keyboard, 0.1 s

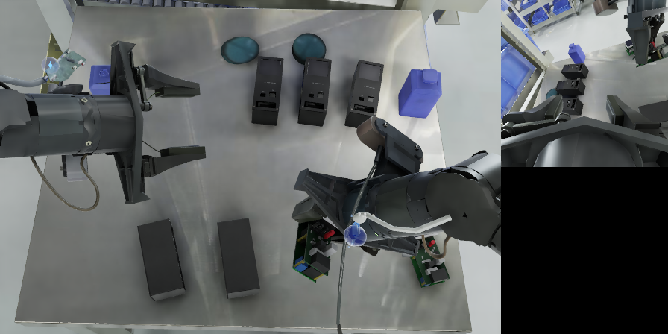R 94 592 195, -45 87 17, -81 -49 32, 35. L -59 507 283, 79 52 32, 10 41 -91, 53. Camera 712, 2 91 41, 100 -2 0

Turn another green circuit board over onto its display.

R> a15 r10 w10 k5 e3 j6 x35
